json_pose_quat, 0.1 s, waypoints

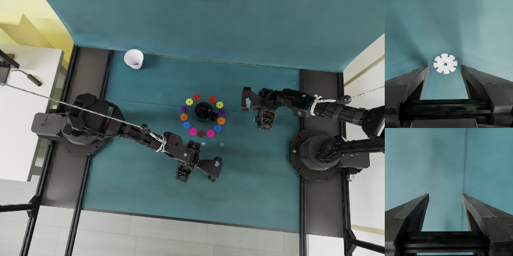R 125 -214 71, 0 21 -98, 100 0 0, 42. L -91 35 16, 0 0 -100, -97 24 0, 42. Camera -217 17 1048, 26 2 -97, 11 -99 1
{"right": {"position": [0.125, -0.214, 0.071], "rotation": [0.076, -0.704, -0.703, -0.075], "gripper": 0.042}, "left": {"position": [-0.091, 0.035, 0.016], "rotation": [0.000, -0.615, 0.788, -0.001], "gripper": 0.042}}

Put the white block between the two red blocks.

{"right": {"position": [0.125, -0.213, 0.072], "rotation": [0.076, -0.702, -0.704, -0.078], "gripper": 0.041}, "left": {"position": [-0.091, 0.035, 0.001], "rotation": [0.002, -0.614, 0.789, 0.000]}}
